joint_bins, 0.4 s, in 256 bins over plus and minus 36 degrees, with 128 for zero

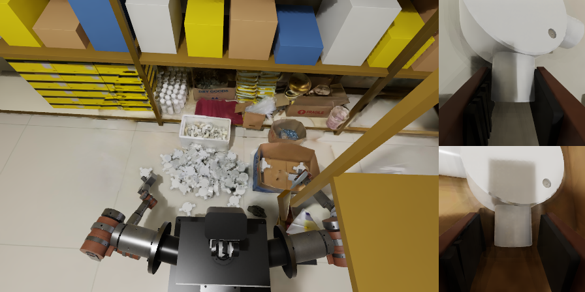R joints -74 53 55 -61 6 49 53, 527 -580 31, 46 -37 -81, -24 -93 28, 36. L joints -76 -88 94 -79 36 33 -98, 463 515 35, 64 18 -75, 66 -62 42, 23. Camera -89 23 1607, 47 0 -88, 3 -100 2

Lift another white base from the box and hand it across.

128 129 128 129 126 127 128 0 127 127 127 130 130 127 127 135
